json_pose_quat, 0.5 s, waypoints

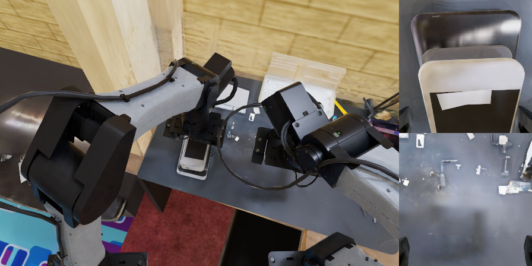R 215 -169 128, 35 -10 -93, -25 -97 2, 98. L 291 16 35, 0 -1 -100, -24 -97 0, 86. Camera 0 15 703, 42 -1 -91, -2 -100 0
{"right": {"position": [0.215, -0.169, 0.128], "rotation": [0.031, 0.975, -0.121, 0.181], "gripper": 0.098}, "left": {"position": [0.291, 0.016, 0.035], "rotation": [0.003, 0.993, -0.121, 0.002], "gripper": 0.086}}

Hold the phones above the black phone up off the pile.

{"right": {"position": [0.215, -0.169, 0.127]}, "left": {"position": [0.283, 0.017, 0.030], "rotation": [-0.003, 0.992, -0.124, -0.003]}}
